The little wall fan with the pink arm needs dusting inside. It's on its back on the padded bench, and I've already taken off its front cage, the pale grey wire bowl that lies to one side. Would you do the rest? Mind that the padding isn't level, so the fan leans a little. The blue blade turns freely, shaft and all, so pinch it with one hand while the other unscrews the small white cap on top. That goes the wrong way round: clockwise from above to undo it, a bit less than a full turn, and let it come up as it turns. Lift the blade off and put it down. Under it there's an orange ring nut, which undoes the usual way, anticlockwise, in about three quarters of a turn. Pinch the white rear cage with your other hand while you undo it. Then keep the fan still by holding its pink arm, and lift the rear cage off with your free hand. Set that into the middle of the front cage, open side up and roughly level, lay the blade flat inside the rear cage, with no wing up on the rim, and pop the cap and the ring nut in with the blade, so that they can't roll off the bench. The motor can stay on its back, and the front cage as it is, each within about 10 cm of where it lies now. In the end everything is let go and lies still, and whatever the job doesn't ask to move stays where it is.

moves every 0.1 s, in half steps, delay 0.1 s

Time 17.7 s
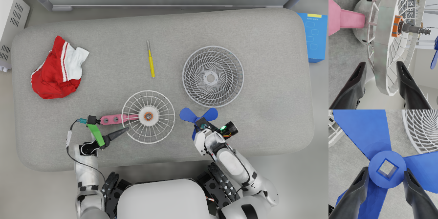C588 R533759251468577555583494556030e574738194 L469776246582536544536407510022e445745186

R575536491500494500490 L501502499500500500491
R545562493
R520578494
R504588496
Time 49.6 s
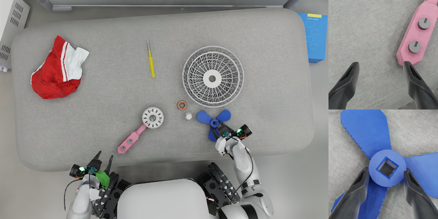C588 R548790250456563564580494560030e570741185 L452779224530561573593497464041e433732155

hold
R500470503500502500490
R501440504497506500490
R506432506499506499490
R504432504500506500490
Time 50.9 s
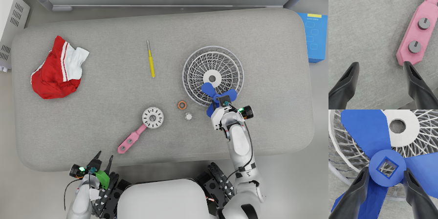C588 R547771273481570569596498529030e565742200 L452779224530561573593497464041e433732155

R492494584493530499490
R493494582493528499490
R495494548497516500490
R496494513
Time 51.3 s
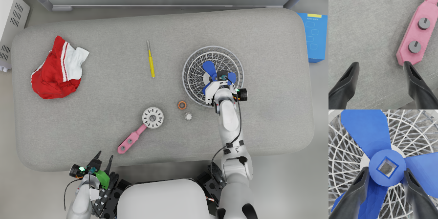C588 R547771289495574567600498509030e556738216 L452779224530561573593497464041e433732155

hold
hold
R500522500497500500490
R499542501
R499540501
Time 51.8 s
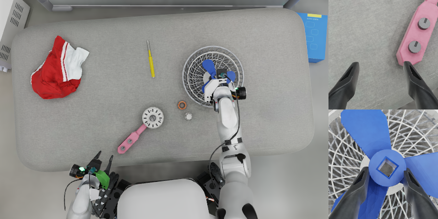C588 R546774290496574567600498508030e554737218 L452779224530561573593497464041e433732155

R500534500497498500490
R500530500
R500526500
R499514501500500500514
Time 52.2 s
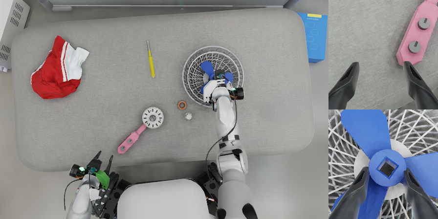C588 R547782290496575566600498509030e551736220 L452779224530561573593497464041e433732155

R499502501500500500512
R499498501500500500508
hold
hold
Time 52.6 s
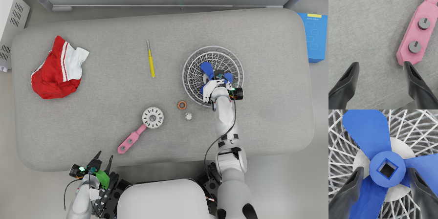C588 R546783290496575566600498509041e551736221 L452779224530561573593497464041e433732155

hold
R501476499
R501452499
R500454486501498501500
R492460473
R475484443503492500496
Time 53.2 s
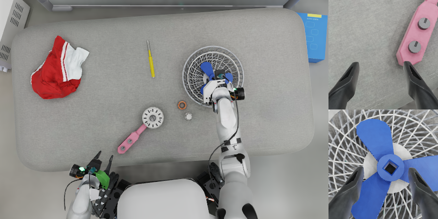C588 R545774288494575566599499510041e554739215 L452779224530561573593497464041e433732155

R459500416506484500500
R453510405501482499500
R454508406501484499500
R456514413501484501500
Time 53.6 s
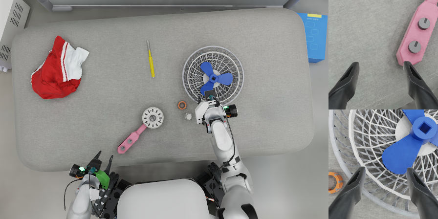C588 R536772272487573568598498521038e557745201 L452779224530561573593497464041e433732155

R457524417501484501500
R462538427503486500500
R465552436500488500500
R482534464
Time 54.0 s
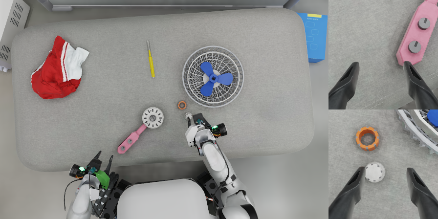C588 R527778255479571568595498531038e558746189 L452779224530561573593497464041e433732155

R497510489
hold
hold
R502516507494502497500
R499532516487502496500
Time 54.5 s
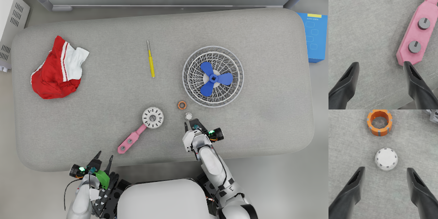C588 R526782253479572566594498533038e557747187 L452779224530561573593497464041e433732155

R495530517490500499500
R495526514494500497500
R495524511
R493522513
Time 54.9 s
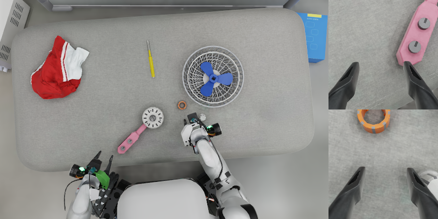C588 R525788256481577561595497532038e554747191 L452779224530561573593497464041e433732155

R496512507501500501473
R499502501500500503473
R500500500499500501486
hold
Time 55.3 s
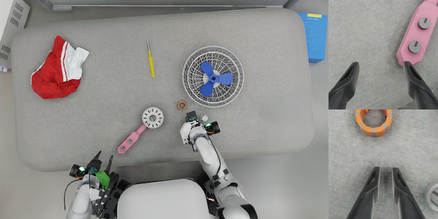C588 R525791257481576562595498532012e553747193 L452779224530561573593497464041e433732155

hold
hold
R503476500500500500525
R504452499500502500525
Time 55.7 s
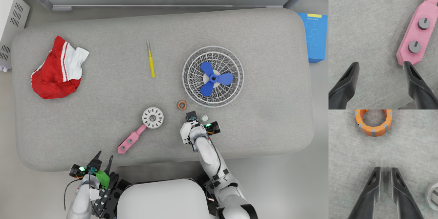C588 R525789257481577561595498532017e554747192 L452779224530561573593497464041e433732155

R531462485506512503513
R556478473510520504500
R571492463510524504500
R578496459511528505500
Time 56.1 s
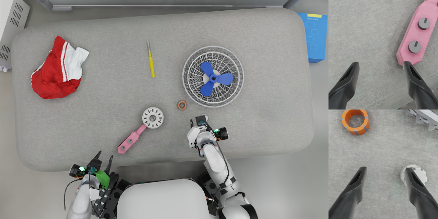C588 R533782253486573567598499522035e558746186 L452779224530561573593497464041e433732155

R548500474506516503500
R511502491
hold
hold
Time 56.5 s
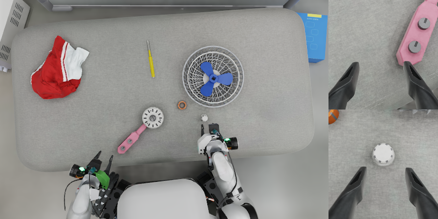C588 R541782249491570571599500512035e561745180 L452779224530561573593497464041e433732155

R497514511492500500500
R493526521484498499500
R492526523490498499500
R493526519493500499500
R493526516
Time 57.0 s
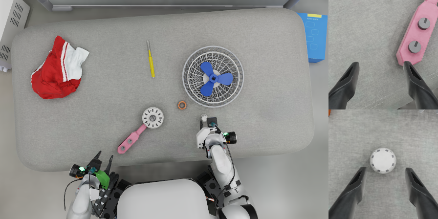C588 R540787253492575565599500513035e559746185 L452779224530561573593497464041e433732155

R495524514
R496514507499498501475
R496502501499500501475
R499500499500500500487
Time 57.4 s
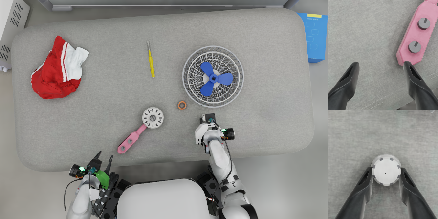C588 R539791255491576564599500513022e558747188 L452779224530561573593497464041e433732155

R499500499500500500490
R499500499500500500490
R500500500500500500490
R500468500
R501436501
R506426503
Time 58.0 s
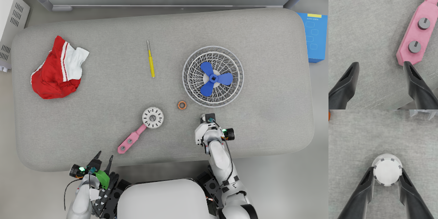C588 R539786255491577564599501513021e559746188 L452779224530561573593497464041e433732155

R506426503500498500490
R501446525499498499490
R497466550499498499490
R489484572499496499490
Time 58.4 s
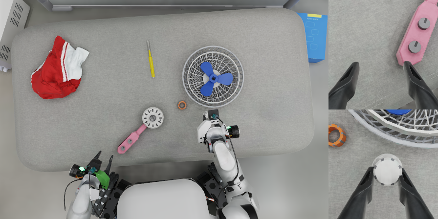C588 R539773259491577563599501514021e561745191 L452779224530561573593497464041e433732155

R486498587497496497490
R483500589497496497490
R483500589499496499490
R481500590497496500490
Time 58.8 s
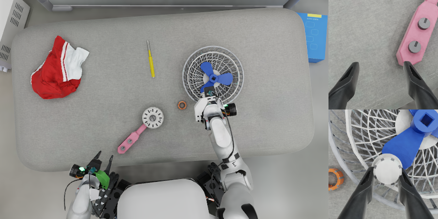C588 R537773276491579560599499517021e556742208 L452779224530561573593497464041e433732155

R481498590497496500490
R488496553
R495494514
hold
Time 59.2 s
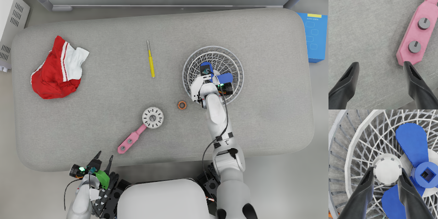C588 R534774290490580559598499519021e549735221 L452779224530561573593497464041e433732155

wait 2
R500516500
R501534501
R501536499
R500530500
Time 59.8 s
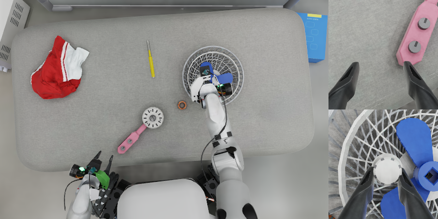C588 R534778290490580559598499519021e548735222 L452779224530561573593497464041e433732155

R500528500
R499524499
R500514500499502499514
R500502500500502500510
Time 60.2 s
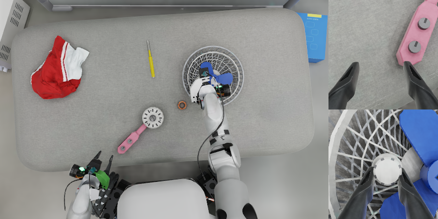C588 R534784289490580559598499518023e545733224 L452779224530561573593497464041e433732155

R500498500501500499505
R504502499
hold
hold
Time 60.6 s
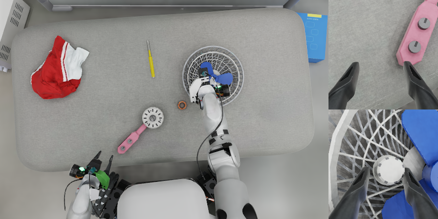C588 R534784289490580559598499518031e545733224 L452779224530561573593497464041e433732155

hold
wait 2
R500474500
R500450500
R501450493
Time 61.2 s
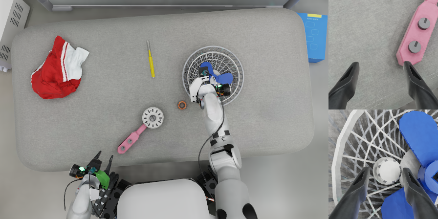C588 R534780290491580559598498518031e547735222 L452779224530561573593497464041e433732155

R497452486500498503500
R476476450500490503511
R457498417500484500511
R450514405499482499506
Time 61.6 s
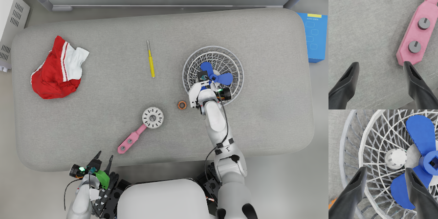C588 R530772282487580559597499523038e551740215 L452779224530561573593497464041e433732155

R450514408500482500500
R459540427499486501500
R471564447499490501500
R484542471
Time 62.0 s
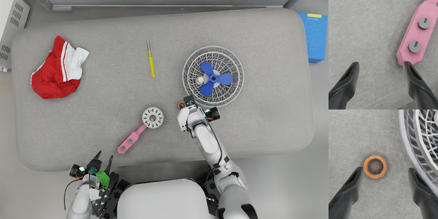C588 R521778266480579558594498535041e553745203 L452779224530561573593497464041e433732155

R494512489
hold
hold
R496518504
R493534510
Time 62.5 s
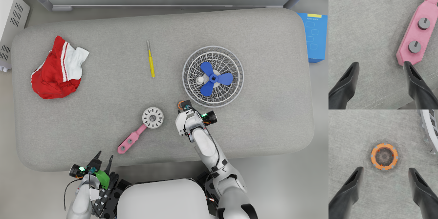C588 R520782264479580557593499536041e552746201 L452779224530561573593497464041e433732155

R492532511
R492528511
R493526510
R493524510
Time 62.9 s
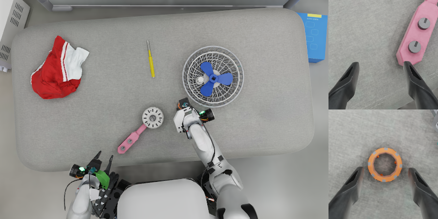C588 R519788266480580557593498536041e549746204 L452779224530561573593497464041e433732155

R494514506500500500479
R496502501500500500479
R499500501499500501489
R499500501499500501490
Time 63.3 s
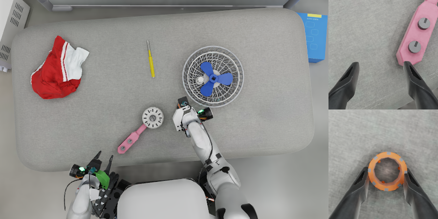C588 R518791267479580557593499536030e547745205 L452779224530561573593497464041e433732155

R500500500500500500490
R499500499500500500490
hold
R501466499500502500490
R503434500
R509424503500504500490
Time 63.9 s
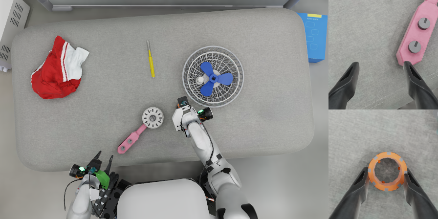C588 R518786267479580556594499535030e548745205 L452779224530561573593497464041e433732155

R509424503500506500490
R529446511499510499490
R547466520499514499490
R567484528497520497490
